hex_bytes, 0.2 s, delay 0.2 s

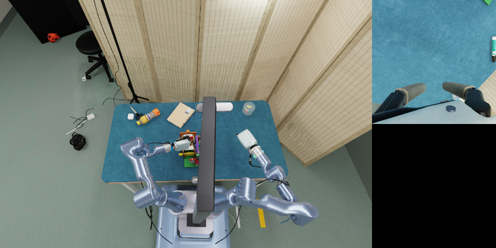R 343 1133 523, 3 95 32, -55 -25 79, 25, tips -6 73 133, -4 121 140, -12 86 85, -30 86 81, -49 91 78. L -32 1242 589, 3 53 85, 99 11 -10, 32, tips -8 68 135, -6 123 142, 5 86 85, 23 87 81, 41 93 78. Camera 1403, -1 87 49, 100 1 0

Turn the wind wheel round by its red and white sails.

800800800800800800B8A80080080080080080080080080080080080080080080080F7EE8BE800800800B3A800800800800800800800800800800800800800800800
